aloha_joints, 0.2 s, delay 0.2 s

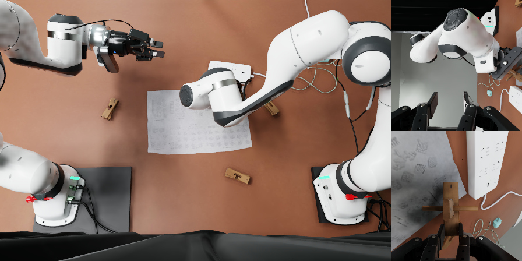R joints 20 42 49 -112 -61 90 37, 337 -171 76, 33 -63 -70, 79 -21 57, 27. L joints -19 8 2 -137 -96 92 -127, 394 132 313, -18 -98 0, -3 0 -100, 46. Camera -165 29 1102, 33 -1 -94, -1 -100 1
[-0.339, 0.143, 0.038, -2.389, -1.678, 1.599, -2.213, 0.52, 0.344, 0.739, 0.852, -1.956, -1.069, 1.578, 0.638, 0.30]

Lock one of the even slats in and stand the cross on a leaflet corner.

[-0.339, 0.143, 0.038, -2.389, -1.678, 1.599, -2.213, 0.52, 0.367, 0.767, 0.829, -1.944, -1.092, 1.568, 0.660, 0.00]
